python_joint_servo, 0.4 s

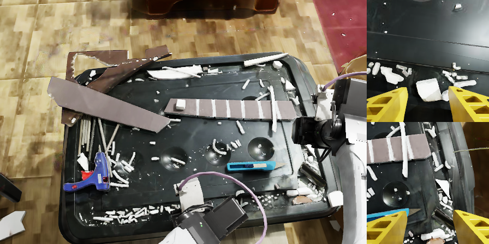R joints -12 98 89 -57 -3 -7, 398 -273 148, 42 -4 -91, -8 -100 0, 51. L joints -53 88 50 -41 -27 -66, 231 15 25, 47 14 -87, 28 -96 0, 46. Camera 71 17 866, 44 2 -90, 2 -100 -2
right.servo_j([-0.217, 1.703, 1.553, -0.988, -0.050, -0.118])
right.gripper.move(0.051)
left.servo_j([-0.924, 1.528, 0.870, -0.714, -0.476, -1.154])
left.gripper.move(0.046)

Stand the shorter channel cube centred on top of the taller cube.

right.gripper.move(0.052)
left.servo_j([-0.923, 1.556, 0.855, -0.682, -0.482, -1.153])
